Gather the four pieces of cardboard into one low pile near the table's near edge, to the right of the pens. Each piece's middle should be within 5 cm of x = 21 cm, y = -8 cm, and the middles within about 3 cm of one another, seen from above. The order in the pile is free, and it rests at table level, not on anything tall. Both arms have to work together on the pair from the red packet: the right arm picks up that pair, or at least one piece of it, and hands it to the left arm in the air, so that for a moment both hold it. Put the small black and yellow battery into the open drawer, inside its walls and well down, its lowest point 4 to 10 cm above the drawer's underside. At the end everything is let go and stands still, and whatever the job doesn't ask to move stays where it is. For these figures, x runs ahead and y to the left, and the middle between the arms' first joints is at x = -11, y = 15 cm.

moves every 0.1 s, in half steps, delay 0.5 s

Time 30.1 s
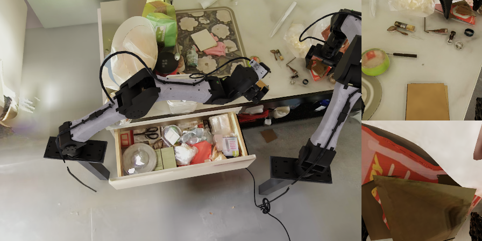C565 R644720413505600492585492448086 L574700390569545557564500423094

R502512516510502497500
R502512516510502499500
R502512516510502499500
R502512516510502499500
R502512514510502499500
R502512514508500499500
R502512514508500499500
R502512514508500499500
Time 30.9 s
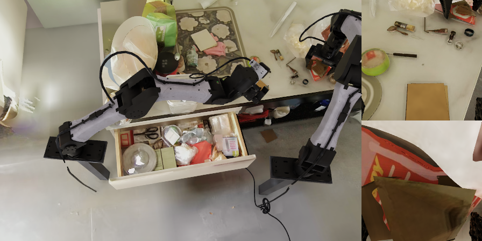C565 R644720413505600493585492448086 L574700390569545557564500423094

R502512514508500499500
R502512514508500499500
R502512514508500499500
R502512514508500499500
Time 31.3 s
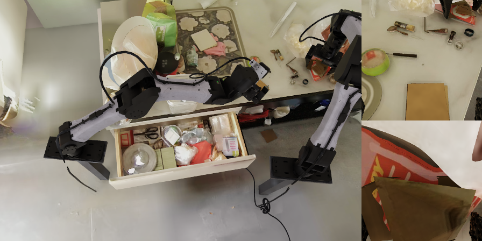C565 R644720414505600493585492448086 L574700390569545557564500423094

R502512514506500499500
R502510514
R500510512
R500510512
R502512516506502499500
R503510520508502499500
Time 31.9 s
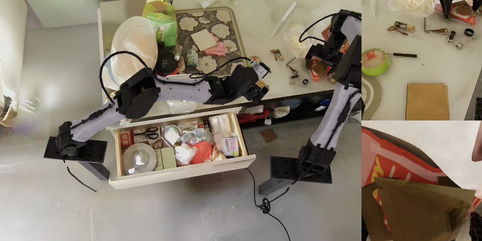C565 R644720414505600494585492447086 L574700390569545557564500423094

R503510522510500497500
R503510520508500499500
R499510510
R499510506
R499510506502500500495
R499510506502500500495
